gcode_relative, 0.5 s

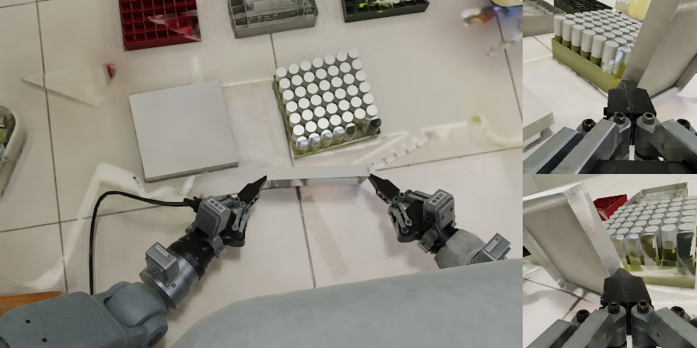R 304 -168 88, 79 57 -24, 53 -82 -22, 0. L 324 2 85, 63 -73 -25, -71 -68 21, 0. Camera 103 37 1208, 20 -3 -98, -14 -99 0

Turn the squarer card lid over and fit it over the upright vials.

T1 G91 G1 X-23.7 Y3.6 Z-11.1 A0.5 B2.0 C0.5 S0.0
T2 G91 G1 X-24.4 Y2.5 Z-11.3 A0.3 B2.1 C-0.1 S0.0
